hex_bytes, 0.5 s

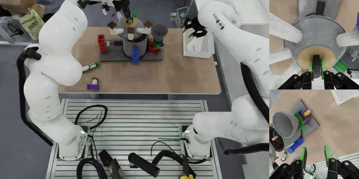R 317 708 692, -29 93 23, 78 37 -51, 38. L -17 702 792, 25 96 7, -23 -1 97, 15. Camera 1009, 2 91 43, 100 -2 0

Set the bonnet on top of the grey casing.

8008008008008008008B76FF81C9E17FA7EB7D6FF6
